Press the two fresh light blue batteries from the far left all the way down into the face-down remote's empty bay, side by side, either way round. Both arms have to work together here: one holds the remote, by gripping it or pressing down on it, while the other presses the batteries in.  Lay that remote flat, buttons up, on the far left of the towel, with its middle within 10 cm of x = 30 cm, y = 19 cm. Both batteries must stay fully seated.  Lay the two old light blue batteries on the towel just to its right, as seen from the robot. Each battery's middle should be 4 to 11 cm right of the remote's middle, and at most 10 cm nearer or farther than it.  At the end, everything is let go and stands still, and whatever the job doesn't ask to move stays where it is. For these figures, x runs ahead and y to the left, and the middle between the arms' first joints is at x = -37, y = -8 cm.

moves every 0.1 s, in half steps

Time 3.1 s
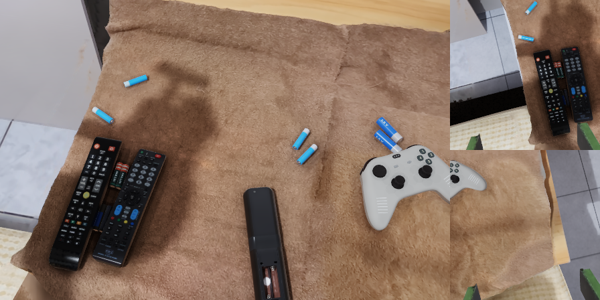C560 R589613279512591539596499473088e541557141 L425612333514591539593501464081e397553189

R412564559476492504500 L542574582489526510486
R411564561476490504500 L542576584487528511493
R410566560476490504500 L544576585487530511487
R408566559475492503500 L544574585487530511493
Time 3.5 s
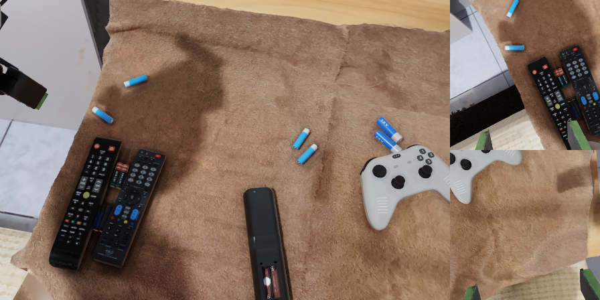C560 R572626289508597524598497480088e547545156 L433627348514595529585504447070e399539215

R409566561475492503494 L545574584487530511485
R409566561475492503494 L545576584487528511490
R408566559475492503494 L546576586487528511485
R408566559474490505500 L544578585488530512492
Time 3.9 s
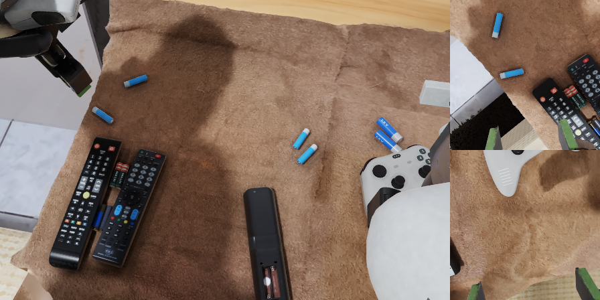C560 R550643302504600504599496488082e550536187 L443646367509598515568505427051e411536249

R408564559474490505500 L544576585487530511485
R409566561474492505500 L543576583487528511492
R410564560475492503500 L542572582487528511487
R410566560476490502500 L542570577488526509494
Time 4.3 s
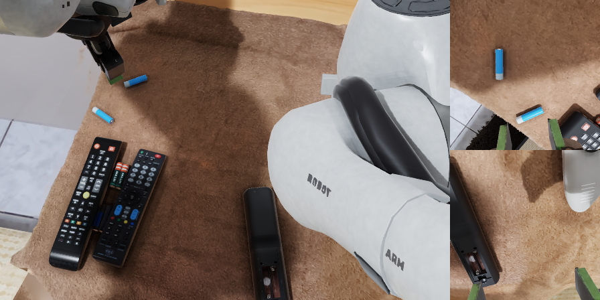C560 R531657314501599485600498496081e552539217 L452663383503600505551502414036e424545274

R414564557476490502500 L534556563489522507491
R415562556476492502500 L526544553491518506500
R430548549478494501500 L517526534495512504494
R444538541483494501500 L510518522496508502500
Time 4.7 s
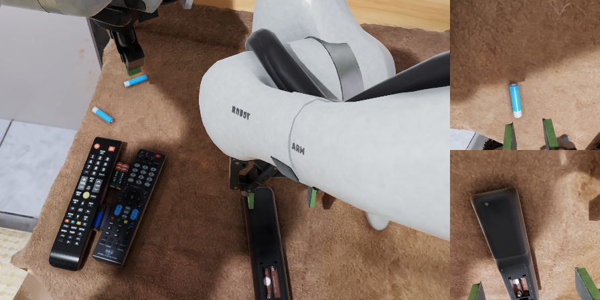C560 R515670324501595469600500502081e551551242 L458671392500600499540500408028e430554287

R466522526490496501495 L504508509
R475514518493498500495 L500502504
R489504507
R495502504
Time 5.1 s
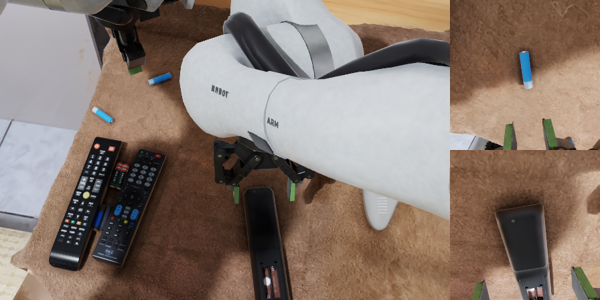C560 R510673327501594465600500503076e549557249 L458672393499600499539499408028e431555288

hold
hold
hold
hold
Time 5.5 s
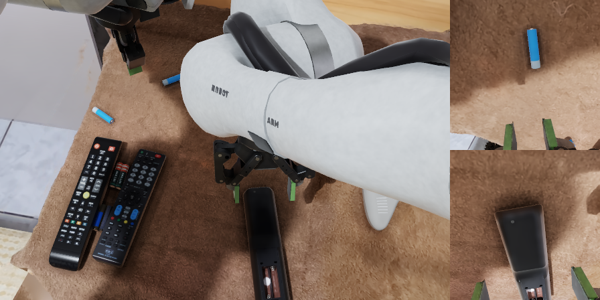C560 R510673327501594465600500503076e549557250 L458672393499600499539499408028e431556288

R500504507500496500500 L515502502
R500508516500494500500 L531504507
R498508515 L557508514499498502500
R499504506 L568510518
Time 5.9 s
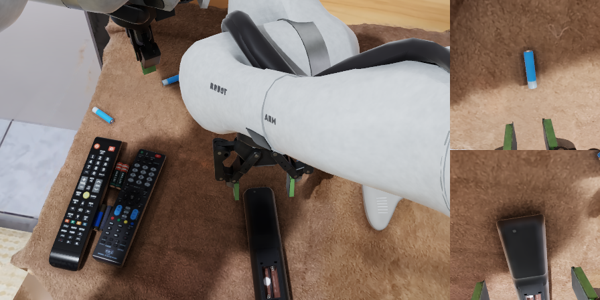C560 R510674329502594465600500506076e549559251 L466673394499600498539499408028e433558290

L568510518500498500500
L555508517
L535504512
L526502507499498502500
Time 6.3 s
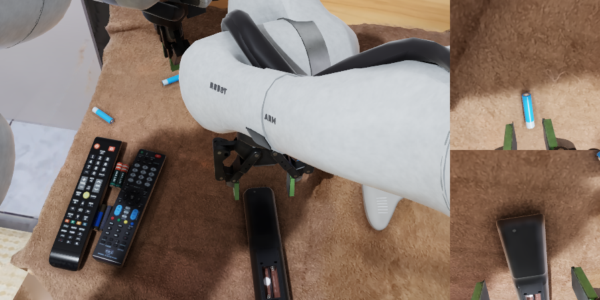C560 R510674329502594465600500506076e549559251 L476674397500600498540499408028e437563293

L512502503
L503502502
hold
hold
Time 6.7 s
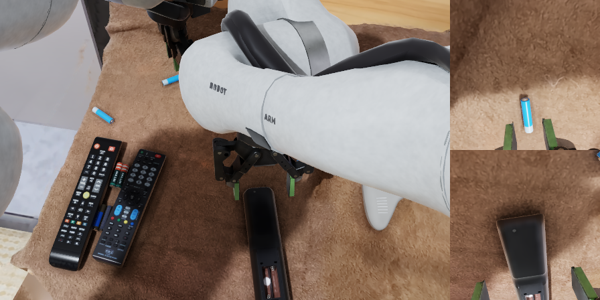C560 R510674329502594465600500506076e549559251 L477675397499600498541499409028e438564293

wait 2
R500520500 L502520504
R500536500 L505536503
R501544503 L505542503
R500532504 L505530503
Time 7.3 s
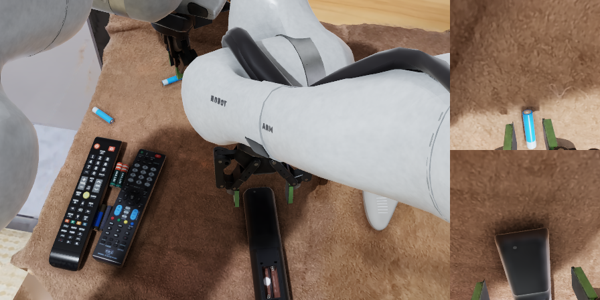C560 R510680329502594465600500506076e549561253 L477681397498600498541499409028e439566295

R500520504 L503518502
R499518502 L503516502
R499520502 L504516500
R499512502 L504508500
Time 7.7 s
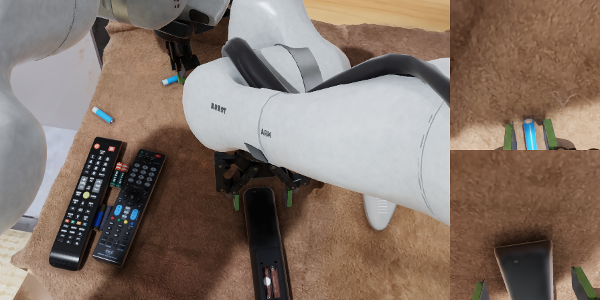C560 R510684329502594465600500506076e548562254 L478684398498600498541499409028e440568296

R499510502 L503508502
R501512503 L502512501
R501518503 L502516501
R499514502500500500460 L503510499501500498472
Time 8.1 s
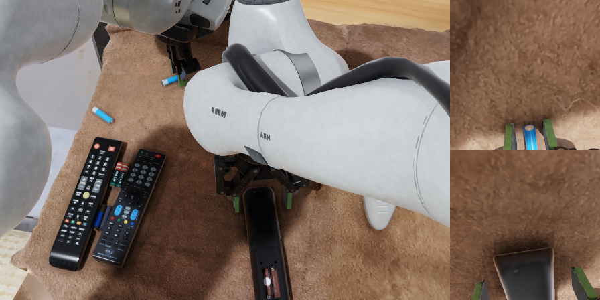C560 R510686329502594465600500506075e548563255 L478687398498600498541499409026e440569297

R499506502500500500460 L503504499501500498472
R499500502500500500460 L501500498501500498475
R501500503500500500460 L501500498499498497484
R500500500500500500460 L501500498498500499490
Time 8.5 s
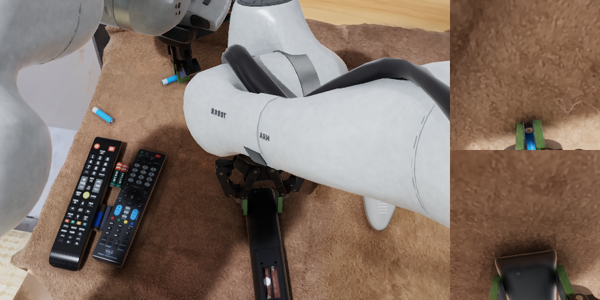C560 R510686329502594465600500506049e548563255 L478687398499600499541499409010e440569297

R499500502500500500460 L501500498498500499490
R500500500500500500460 L501500498500500500490
R500500500500500500460
hold
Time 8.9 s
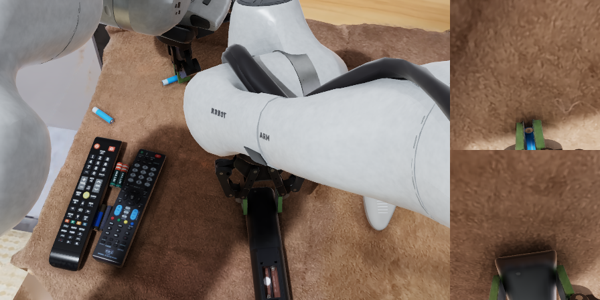C560 R510686329502594465600500506049e549563255 L478687398499600499541499409010e440569297

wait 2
R507490500500514500490 L498482499
R517480499500530500490 L498464499
R525480494502542501490 L500434488501498498490
R526490488502546501490 L503418476502496497490
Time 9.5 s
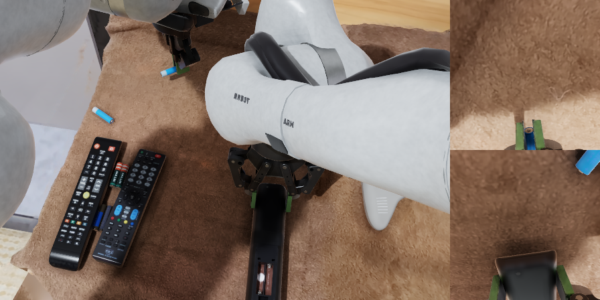C560 R514683329494594465598500482049e551560253 L478678397500600499542499409010e438564293

R522500483502548501490 L510440434503494495490
R523502486502548501490 L516470400504492493490
R526498488502548501490 L522496380505490491490
R524498487500548500490 L519496380505490491490
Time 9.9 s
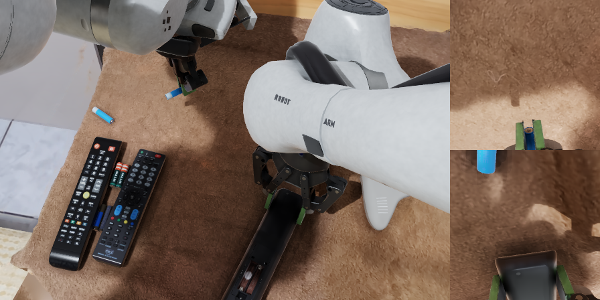C560 R519684326482594470586500448049e554555248 L482672377505600502547499412010e434550279

R522502487500548500490 L516492381505490491490
R520508486502546501490 L519494380508490491490
R514514488502536501490 L520496379508490491490
R515520483500524500490 L519496380505488491490
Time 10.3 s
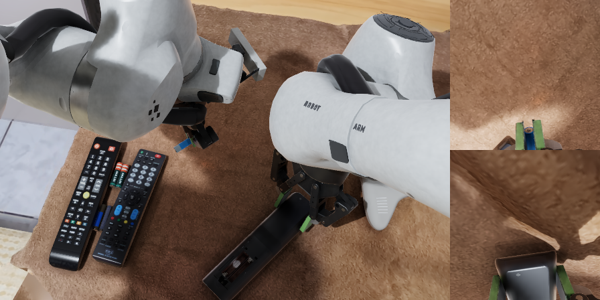C560 R522684325474594477568501427049e555552244 L486671355510599507553500415010e428542265

R516520486498512499490 L521494381505488491490
R516518486 L521494381505490491490
R516518486 L521496381506490490490
R516518486 L520496383505490491490
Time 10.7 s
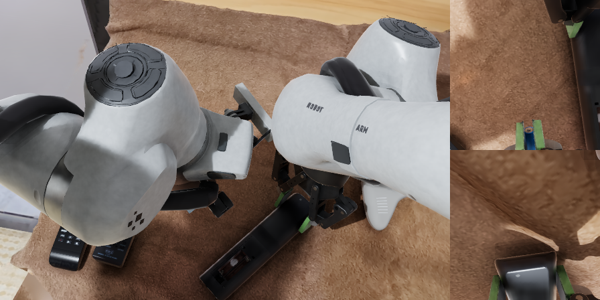C560 R521684325472594479564502423049e555552244 L491670326516598512560499420010e421536249

R516518486 L531504395507490493490
R516518486 L544512405506492494490
R516518486 L551522435503494495490
R516518486 L551526459502496497490
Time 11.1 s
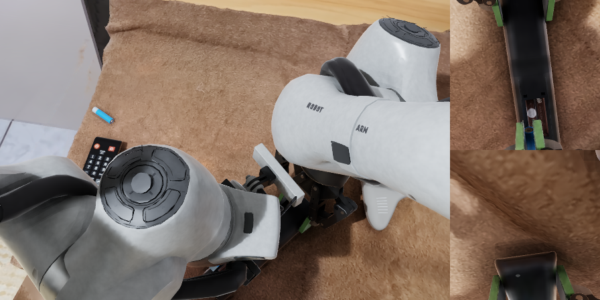C560 R521684325472594479564502423049e555552244 L500672308520597516564500423010e420535243

R516516486 L540520485
R516516486 L529516492501496498490
R516518486 L511504502
R516518486 L503500502
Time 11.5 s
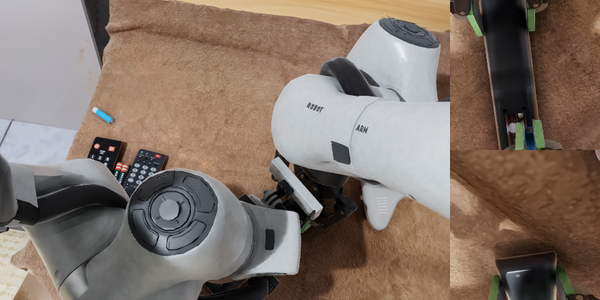C560 R521684325472594479564502423049e555552244 L504675306520596517565500424010e424536246

R516516486
R516516486
R516518486
R516516486
R516516486
R516516486
R516516486
R516516486
R516516486
R516516486
R516516486
R516516486 L499512509
R516516486 L499524518
R516516486 L499520518
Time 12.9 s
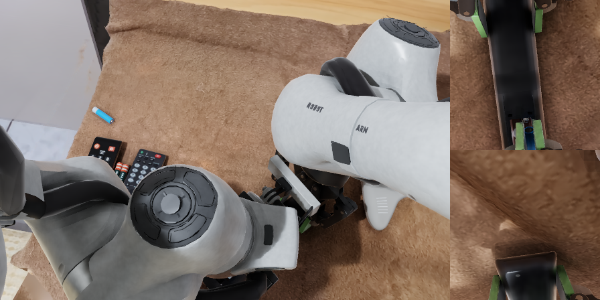C560 R521684325472594479564502423049e555552244 L504678308520597516565499424010e425537249

R516516486 L500514507
R516516486 L501508498
R516516486 L499510497
R516516486 L497512498
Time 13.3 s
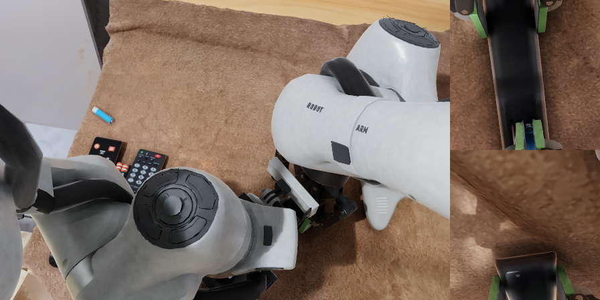C560 R521684325472594479564502423049e555552244 L504680308520597516565499424010e427538251

R516516486 L495506497
R516516486 L493502493
R516516486 L494498494500500500514
R516516486 L497496498500500500506
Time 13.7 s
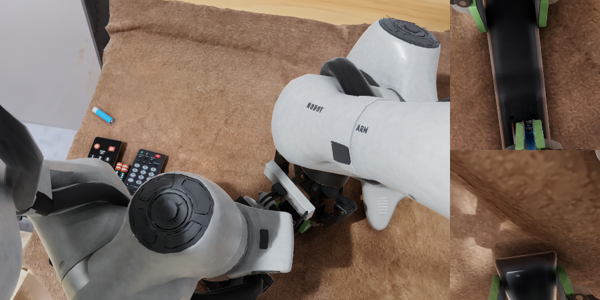C560 R521684325472594479564502423049e555552244 L503681308520597516565499424014e427538251

R516516486 L498496499500500500506
R516516486 L499496497
R516516486 L501486498
R516516486 L503476499
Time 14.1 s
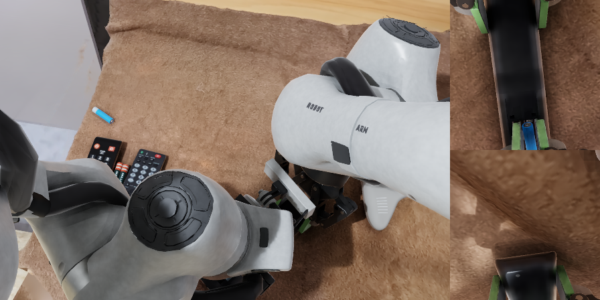C560 R521684325472594479564502423049e555552244 L503679308520597516565499424015e427537251

R516516486 L500482500
R516516486 L499494497
R516516486
R516516486
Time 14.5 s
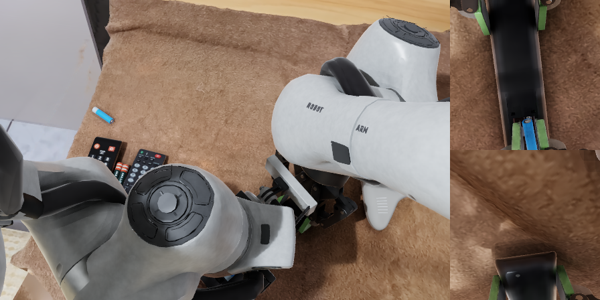C560 R521684325472594479564502423049e555552244 L503677308520597516565499424015e425537249

R516516486
R516516486
R516516486
R516516486
R516516486
R516516486
R516516486
R516516486
R516516486
R516516486 L504504505500500500485
R516516486 L508506510500500500485
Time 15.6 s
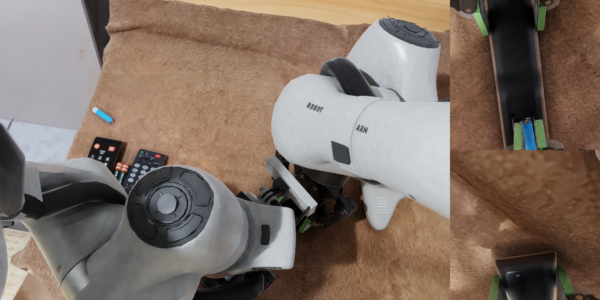C560 R521684325472594479564502423049e555552244 L504678308520597516565499424008e426537249

R516516486 L506510509500500500488
R516516486 L500510507
R516516486 L498508503
R516516486 L498508503
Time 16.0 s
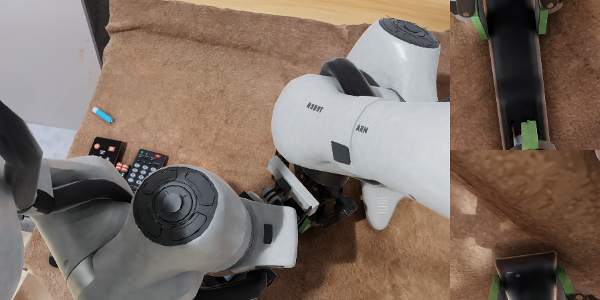C560 R521684325472594479564502423049e555552244 L504680309520597516565499424000e427538251

R516516486 L499510502
R516516486 L499512502
R516516486 L497514501
R516516486 L496514502
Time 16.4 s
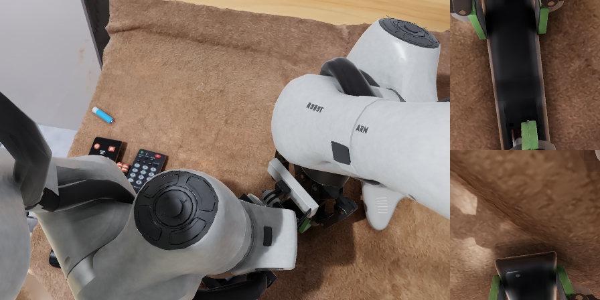C560 R521684325472594479564502423049e555552244 L504681309521596516565499424000e428538253

R516516486 L496508502
R516516486 L497508501
R516516486 L497508501
R516516486 L497508501
R516516486 L497508501
R516516486 L497508501
R516516486 L498508499
R516516486 L498508499
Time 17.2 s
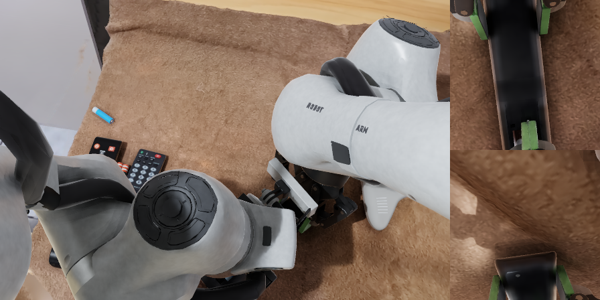C560 R521684325472594479564502423049e555552244 L504681309521596517565499424000e428538253

R516516486 L497508501
R516516486 L498508499
R516516486 L498508499
R516516486 L498508499
R516516486 L498508499
R516516486 L497488501
R516516486 L496468500
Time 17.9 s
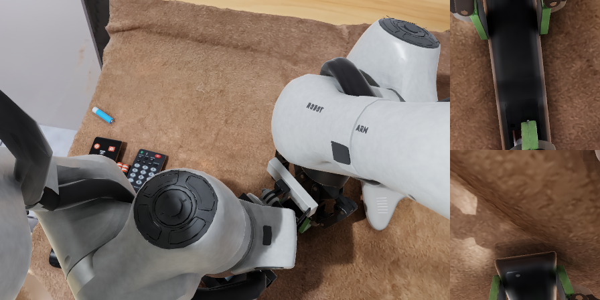C560 R521684325472594479564502423049e555552244 L504681309521596516565499424000e428538253

R516516486 L466442517500512500500
R516516486 L435430533501524498500
R516516486 L404452561500538493514
R516516486 L400472580499548490507e448494497
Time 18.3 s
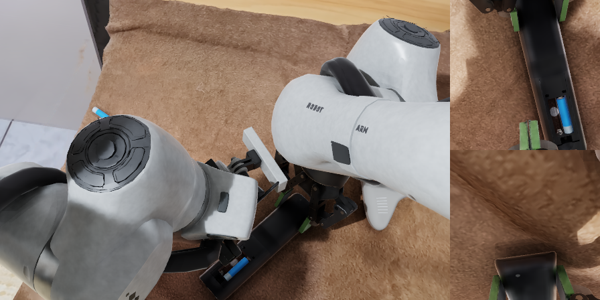C560 R521684325472594479564502423049e555552244 L493670316524596514552499415007e418535244

R516516486 L400492598497558489507e472500530
R516516486 L391498617498566487500e486504546
R516516486 L387500628498572485507e502508562
R516516486 L383504637499576483500e518514579
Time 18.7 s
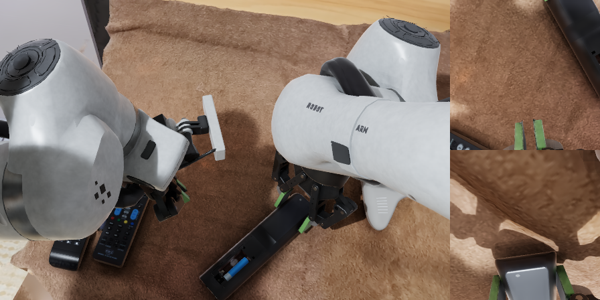C560 R521684325472594479564502423049e555552244 L478670331531595504524496403013e416536250

R516516486 L378504646500580481506e530522593
R516516486 L374504648501580482500e539532608
R516516486 L374504648501578482506e542542619
R516516486 L380506640500574484500e539556629
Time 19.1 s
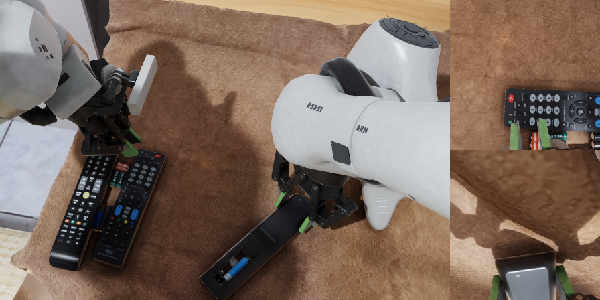C560 R521684325472594479564502423049e555552244 L458672355537592489478497402020e421541266

R516516486 L393506625497566486506e530564628
R516516486 L416504603496554491500
R516516486 L445500574499540495505
R516516486 L453498558499532495500
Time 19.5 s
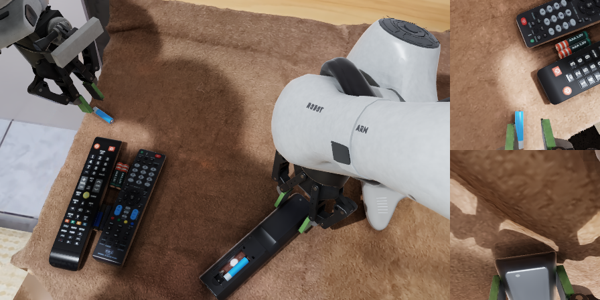C560 R521684325472594479564502423049e555552244 L442673375536590474444499417026e425553287

R516516486 L461500537498522496500
R516516486 L473498528498514499500
R516516486 L491496511500506500500
R516516486 L496496502
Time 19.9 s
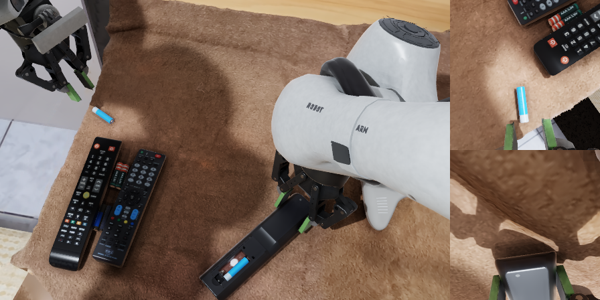C560 R521684325472594479564502423049e555552244 L438674380535589471437499422027e424558293

R516516486 L495498497
R516516486 L498498499
R516516486
R516516486 L498496499
R516516486 L498496499
R516516486
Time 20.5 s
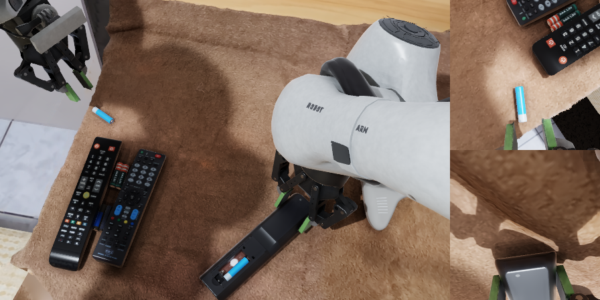C560 R521684325472594479564502423049e555552244 L438673379536589471438499422027e424558293

R516516486
R516516486
R516516486
R516516486
R516516486
R516516486 L513520498
R516516486 L523534497
R516516486 L527542498
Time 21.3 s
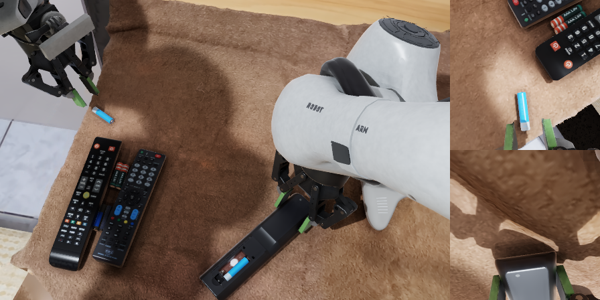C560 R521684325472594479564502423049e555552244 L440677379535589470437499422027e425559294

R516516486 L516524500
R516516486 L508514498
R516516486 L506516494
R516516486 L509522494
